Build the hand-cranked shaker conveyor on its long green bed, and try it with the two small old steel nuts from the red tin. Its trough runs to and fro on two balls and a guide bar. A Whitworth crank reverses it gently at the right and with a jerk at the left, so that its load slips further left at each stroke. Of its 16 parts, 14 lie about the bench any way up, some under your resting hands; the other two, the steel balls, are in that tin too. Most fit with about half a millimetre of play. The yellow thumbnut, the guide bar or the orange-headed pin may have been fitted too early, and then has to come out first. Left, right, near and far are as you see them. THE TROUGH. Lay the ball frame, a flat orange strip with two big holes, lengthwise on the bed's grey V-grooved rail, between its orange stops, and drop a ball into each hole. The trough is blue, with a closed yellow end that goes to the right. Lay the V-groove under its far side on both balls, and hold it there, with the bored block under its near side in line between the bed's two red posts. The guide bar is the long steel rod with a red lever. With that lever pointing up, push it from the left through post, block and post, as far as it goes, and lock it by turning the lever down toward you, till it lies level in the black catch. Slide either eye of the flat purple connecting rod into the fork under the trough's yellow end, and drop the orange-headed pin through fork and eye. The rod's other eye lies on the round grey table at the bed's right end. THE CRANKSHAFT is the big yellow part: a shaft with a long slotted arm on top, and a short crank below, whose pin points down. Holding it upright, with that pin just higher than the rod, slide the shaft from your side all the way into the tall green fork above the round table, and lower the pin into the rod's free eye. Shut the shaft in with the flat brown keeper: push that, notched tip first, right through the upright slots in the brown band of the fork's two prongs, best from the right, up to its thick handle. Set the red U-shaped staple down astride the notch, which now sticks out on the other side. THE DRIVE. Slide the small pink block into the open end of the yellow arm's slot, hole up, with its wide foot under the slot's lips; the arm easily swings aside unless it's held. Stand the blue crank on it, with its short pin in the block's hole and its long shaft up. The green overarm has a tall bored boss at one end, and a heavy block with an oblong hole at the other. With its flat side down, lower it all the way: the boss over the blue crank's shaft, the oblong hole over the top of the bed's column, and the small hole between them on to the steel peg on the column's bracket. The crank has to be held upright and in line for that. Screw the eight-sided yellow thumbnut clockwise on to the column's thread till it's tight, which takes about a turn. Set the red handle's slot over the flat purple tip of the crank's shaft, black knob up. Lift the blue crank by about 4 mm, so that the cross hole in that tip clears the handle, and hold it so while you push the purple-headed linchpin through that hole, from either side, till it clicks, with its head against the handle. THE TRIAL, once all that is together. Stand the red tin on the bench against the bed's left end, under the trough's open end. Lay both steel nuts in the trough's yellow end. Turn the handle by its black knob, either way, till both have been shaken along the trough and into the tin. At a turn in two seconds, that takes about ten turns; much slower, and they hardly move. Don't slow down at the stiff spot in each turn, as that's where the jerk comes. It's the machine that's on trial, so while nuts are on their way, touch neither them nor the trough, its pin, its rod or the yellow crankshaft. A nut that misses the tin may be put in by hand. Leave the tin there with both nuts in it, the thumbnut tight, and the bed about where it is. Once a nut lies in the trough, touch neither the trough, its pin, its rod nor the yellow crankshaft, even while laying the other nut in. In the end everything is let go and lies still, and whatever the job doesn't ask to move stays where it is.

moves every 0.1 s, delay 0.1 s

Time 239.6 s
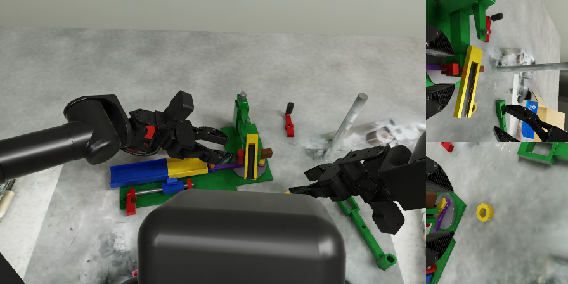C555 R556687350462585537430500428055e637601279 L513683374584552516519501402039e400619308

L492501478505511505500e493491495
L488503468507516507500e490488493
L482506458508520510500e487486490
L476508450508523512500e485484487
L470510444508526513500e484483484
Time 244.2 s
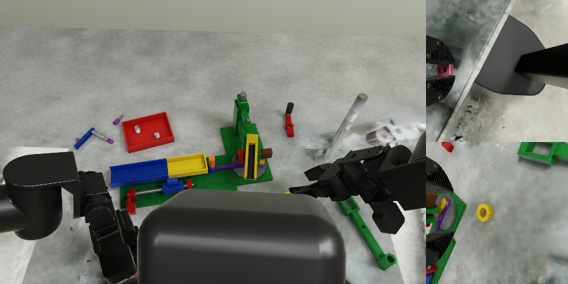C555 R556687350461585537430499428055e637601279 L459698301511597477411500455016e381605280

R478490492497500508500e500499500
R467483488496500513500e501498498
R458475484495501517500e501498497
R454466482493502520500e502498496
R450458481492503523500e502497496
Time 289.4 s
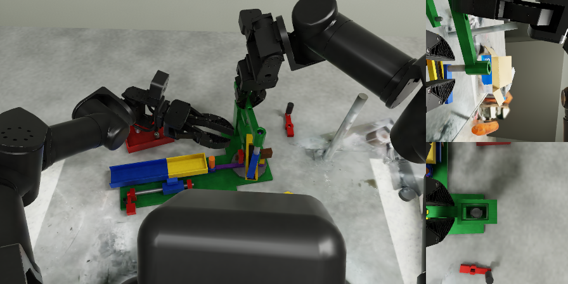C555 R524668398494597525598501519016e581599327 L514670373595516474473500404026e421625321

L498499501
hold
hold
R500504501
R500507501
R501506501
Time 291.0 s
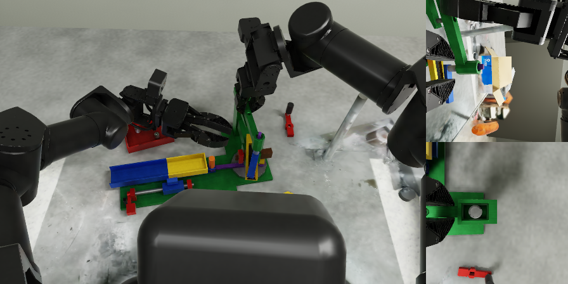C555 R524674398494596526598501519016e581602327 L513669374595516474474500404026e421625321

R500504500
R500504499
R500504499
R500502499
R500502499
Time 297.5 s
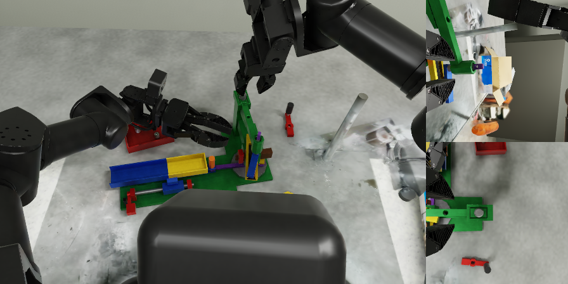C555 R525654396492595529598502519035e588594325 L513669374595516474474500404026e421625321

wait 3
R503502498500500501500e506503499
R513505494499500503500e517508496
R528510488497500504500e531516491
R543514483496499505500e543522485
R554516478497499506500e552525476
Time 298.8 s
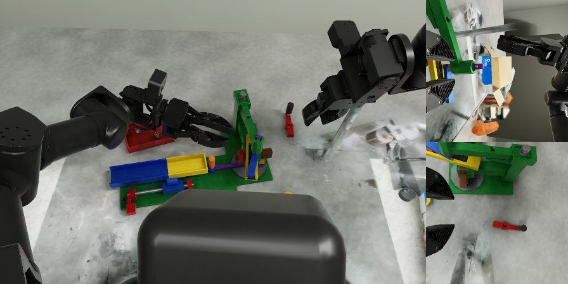C555 R567662377485595526598510520035e620608304 L513669374595516474474500404026e421625321

R558503466502501494500e531502456
R544501472501500494500e521499466
R526500482501500496500e512499479
R510500492e505500491
R502501498
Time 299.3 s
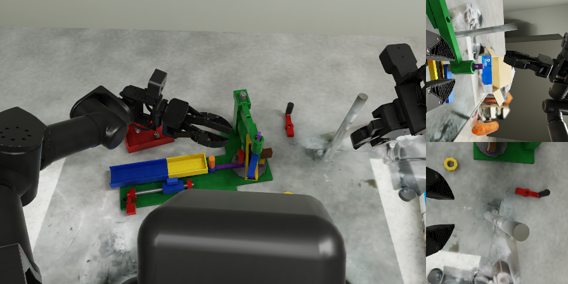C555 R589662364492595529598502519035e633609286 L513669374595516474474500404026e421625321

hold
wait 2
L501500498500501500500e502500501
L505500492501504502500e503499502
L511501484504508503500e504497503
L516499475506512504500e506496504
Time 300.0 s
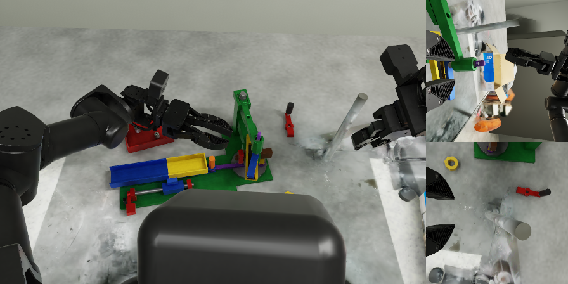C555 R589663363493595529598502519035e633609286 L514670371594519471470501405026e421625321

L519500468507516505500e507494505
L519500464509519507500e508493506
L518502461512521508500e508491507
L516502460514522508500e508489507
L512504460516523509500e508488507
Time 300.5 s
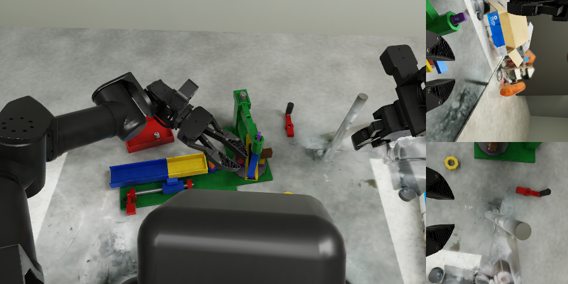C555 R589663363493595529598502519035e633609286 L521672354577537448441510420026e424621324

L508505463518524510500e509487507
L504506469521524511500e510486507
L502507476523524511500e510486507
L500506485524524511500e511485507
L499505493526523510500e512485507
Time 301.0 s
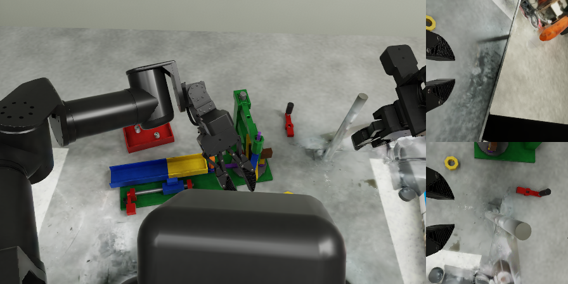C555 R589663363493595529598502519035e633609286 L521678338541571443411518458026e429615327

L499502501527521509500e510485505
L500498508527519509500e510485505
L503494514527518507500e510486505
L505490518527517506500e510486504
L507486519526514505500e509487503
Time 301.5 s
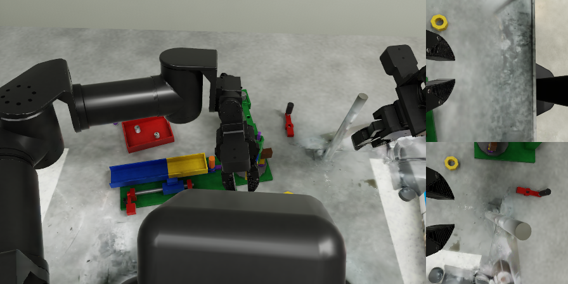C555 R589663363493595529598502519035e633609286 L520679343513596476401513500026e434608329

L510483519524512504500e508488503
L511482518521511503500e508489502
L511482516518509502500e507491502
L510483513515507501500e505493501
L508487508511506500500e503495501
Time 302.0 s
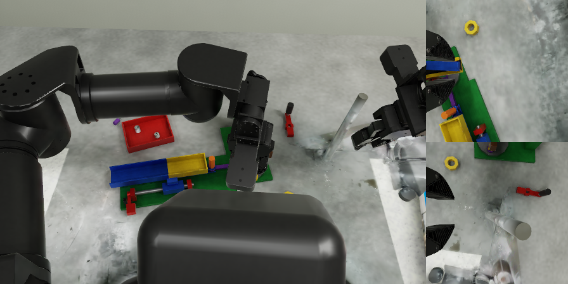C555 R589663363493595529598502519035e633609286 L524671353506599514402503521026e437602330

L505492504506504500500e502497501
L503497501e502498500
L502499500
hold
hold
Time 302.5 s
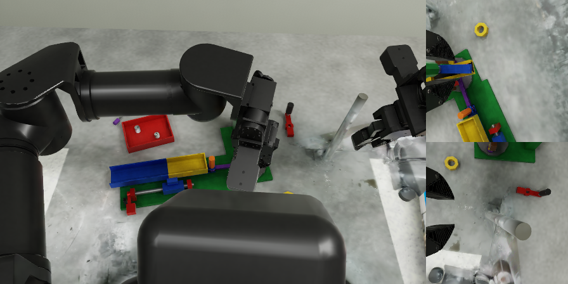C555 R589663363493595529598502519035e633609286 L526668355507598521403501526026e438601330

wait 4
L500511498500500500508
L499519496500500500508
L499518494499500501507
L499514497
L500514500
L500514500
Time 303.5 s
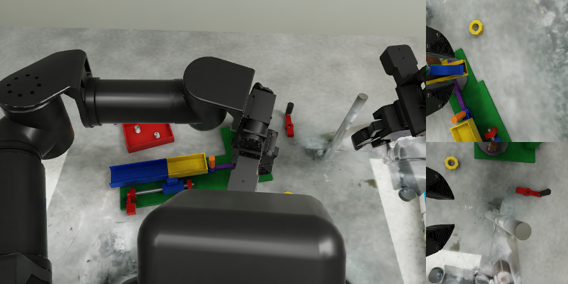C555 R589663363493595529598502519035e633609286 L526675354506598521403501526034e438604330

L500512499
L500509499
L500508500
L500508501
L500509500
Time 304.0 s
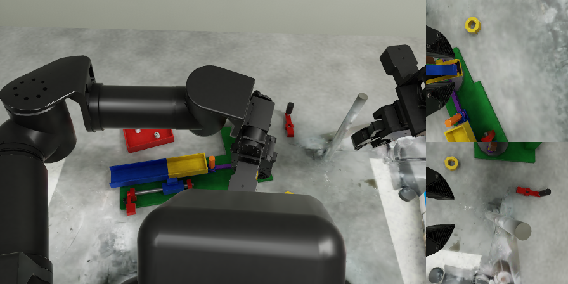C555 R589663363493595529598502519035e633609286 L526679354506598521403501526034e439606330

L500509500
L500505499500500500473
L500502499500500500473
L500501499499500500480
L500501499499499500492
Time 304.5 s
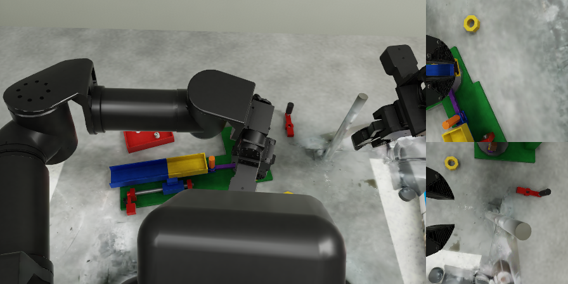C555 R589663363493595529598502519035e633609286 L526682354506598521403501526017e439607330

L500501499500499500492
L500501499500500500492
hold
hold
hold
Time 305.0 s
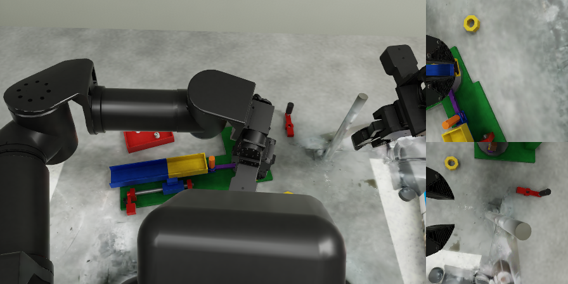C555 R589663363493595529598502519035e633609286 L526682354506598521403500526017e439607330

hold
L500501500503500499490
L501501501506500499490
L500501500504500500490
hold
hold
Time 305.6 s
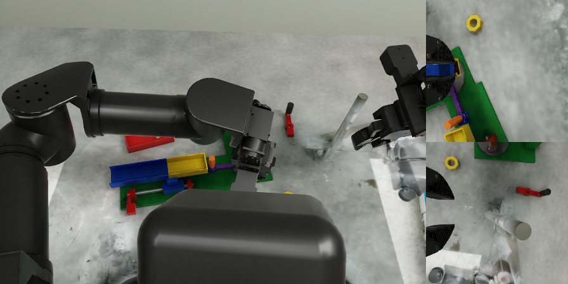C555 R589663363493595529598502519035e633609286 L526682355507596526403500525017e438608330

hold
L499500500500500500521
L500500500500501500521
L500500500500500500517
L500499502501500500507
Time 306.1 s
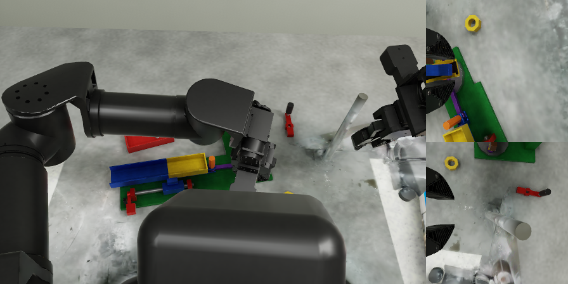C555 R589663363493595529598502519035e633609286 L526682354507596526403500526032e438608330

hold
hold
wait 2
L500492499
L500486497500499500500
L500476496
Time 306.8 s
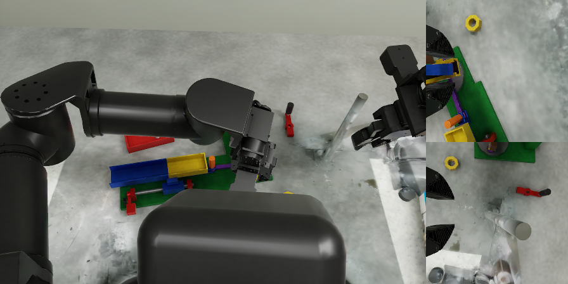C555 R589663363493595529598502519035e633609286 L526681354507596526403500526036e438607330

L499470495
L500467498
L501468500
L501480501
L501492502
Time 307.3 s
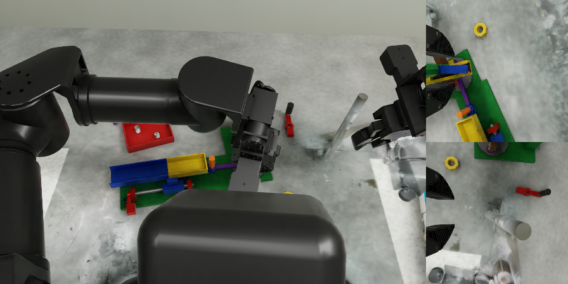C555 R589663363493595529598502519035e633609286 L526667352507596526403500525036e436601330

hold
hold
L490494506499505500500
L481489511499510501500
L473495519500509501500
L471505519500509500500
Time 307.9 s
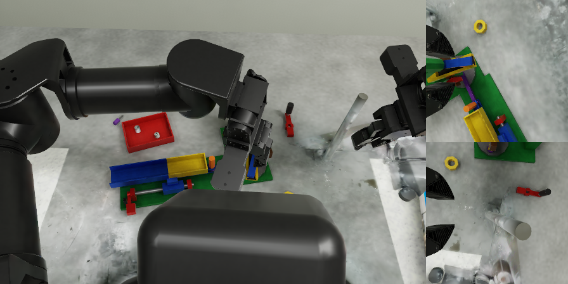C555 R589663363493595529598502519035e633609286 L521665355509597524406500535036e433599329

L468511519499509500500
L479507512499505501500
L480508512499505501485
L475511514499510500485
L467514519499510501488
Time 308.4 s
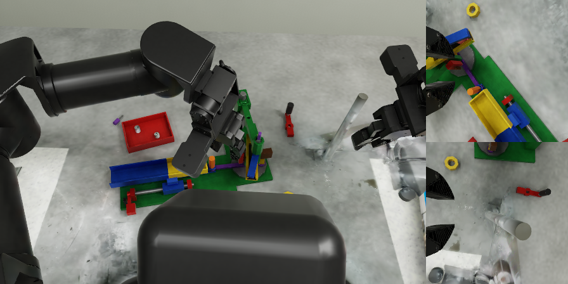C555 R589663363493595529598502519035e633609286 L509668362512597522413500549029e427599327

L479509512499505501500
L481508511500505500500
L475510514500510499500
L468512518499510500500
L481507512499505500500
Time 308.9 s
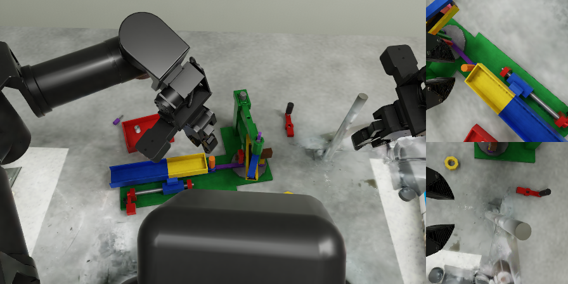C555 R589663363493595529598502519035e633609286 L494674371515597518424499565022e422601325

L482508511499506500500
L475511514500510499500
L470512516500510499500e492503496
L482507509499506499500e493493497
L481505510500507501500
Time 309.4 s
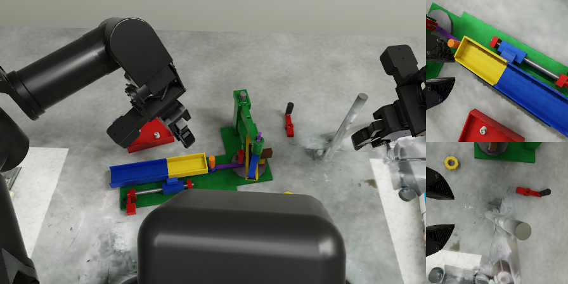C555 R589663363493595529598502519035e633609286 L484679377518597515433501574022e420604324

L475509515501510500500
L470512516500510500500
L482509508500507500500e491486495
L480508509500507500500e492483495
L472509515501510500500
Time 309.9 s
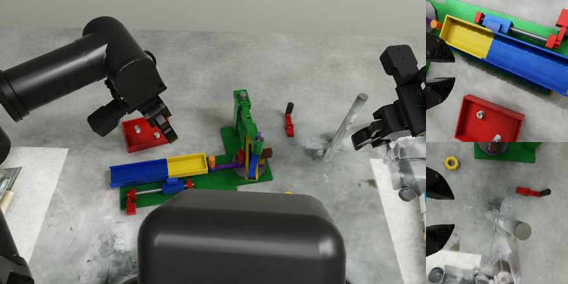C555 R589663363493595529598502519035e633609286 L474683383521597513445501583022e415601322

L465513516501510501500
L478509508500506501500
L481510509500505501500
L482510512500507500500
L479512511500506500500
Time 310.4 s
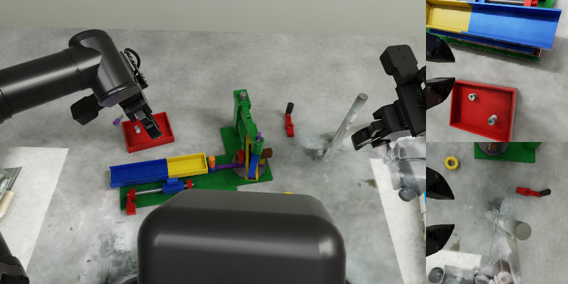C555 R589663363493595529598502519035e633609286 L463688390523597510458501591022e412598320

L483510509501504500500
L488507506500503500500
L493509503
L497510503500502500500
L500511501
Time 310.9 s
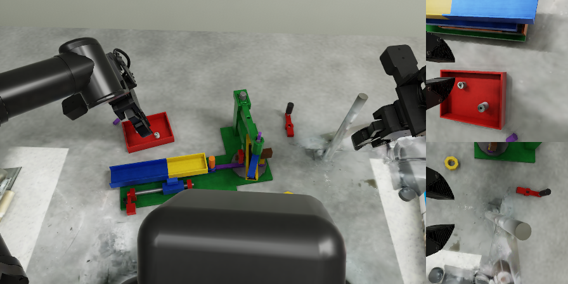C555 R589663363493595529598502519035e633609286 L457692394524597509465500593022e411600319

L499510501
L499509501500502500500
L499509502
L499509501
L500506500
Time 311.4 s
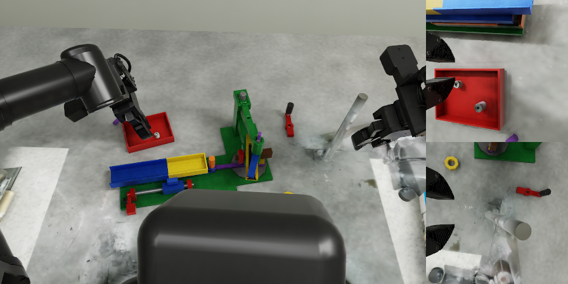C555 R589663363493595529598502519035e633609286 L456695395524597509466500594022e412601320

L500503500
hold
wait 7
L499511500
L498521499
L499528498
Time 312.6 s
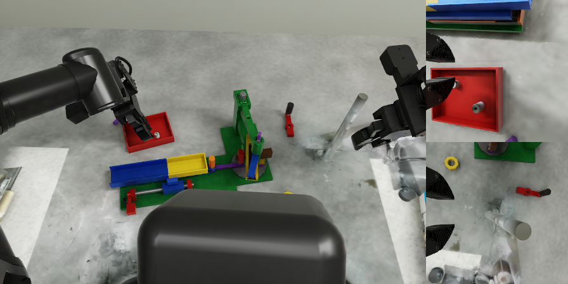C555 R589663363493595529598502519035e633609286 L456699395524597509467500594022e412603320

L501527500
L503522500
L502516500
L501508501500501500479
L500503501500501500479
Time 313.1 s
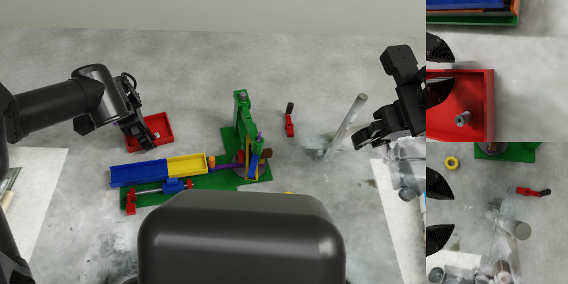C555 R589663363493595529598502519035e633609286 L457710395524597508467500595015e415609321

L500500500500500500486
hold
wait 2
L500491500
L500483500
L500471502
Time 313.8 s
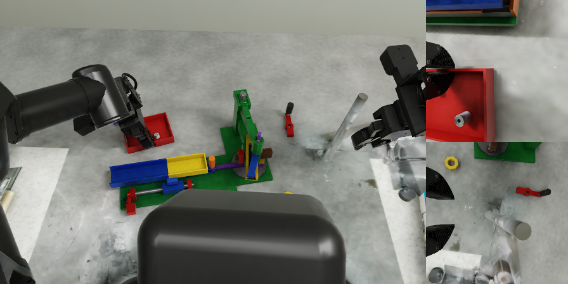C555 R589663363493595529598502519035e633609286 L457709394524597507467501595004e415608321

L500463504
L501473505
L501487505
L501496502
L501497502
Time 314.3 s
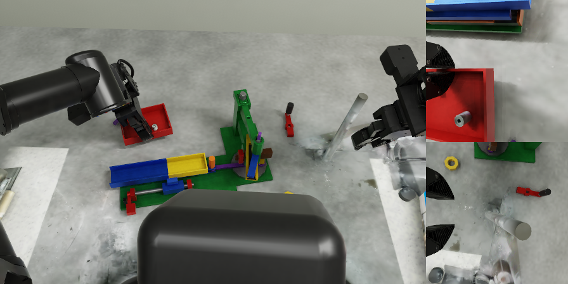C555 R589663363493595529598502519035e633609286 L456699394524597508467501595004e413603321

L501497502
L500497502
L500497502
L500498501
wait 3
L493499499501500501497e496498497
L472496495501501503497e486493490
